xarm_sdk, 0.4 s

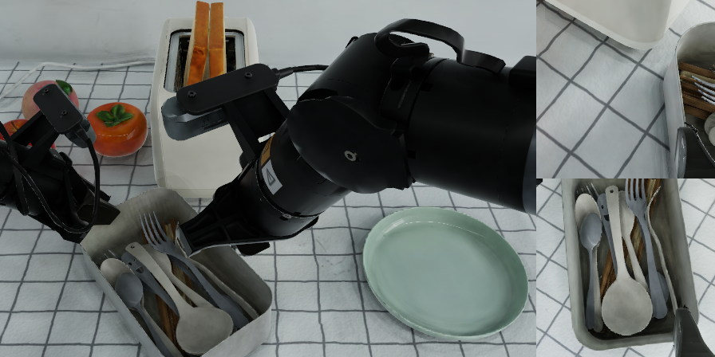R 331 38 167, 42 28 -87, 55 -84 -1, 18. L 442 199 72, 37 -52 -77, -80 -59 1, 16. Camera 12 30 520, 73 -2 -68, -1 -100 2
right.set_servo_cartesian([331.0, 38.1, 166.7, -179.6, -30.0, 33.0])
right.set_gripper_position(155)
left.set_servo_cartesian([442.0, 198.8, 71.5, 179.2, -40.0, -53.0])
left.set_gripper_position(135)

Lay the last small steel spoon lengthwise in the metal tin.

right.set_servo_cartesian([331.0, 38.1, 166.7, -179.7, -29.9, 33.1])
right.set_gripper_position(153)
left.set_servo_cartesian([418.3, 216.0, 146.1, 179.6, -39.7, -46.5])
left.set_gripper_position(143)
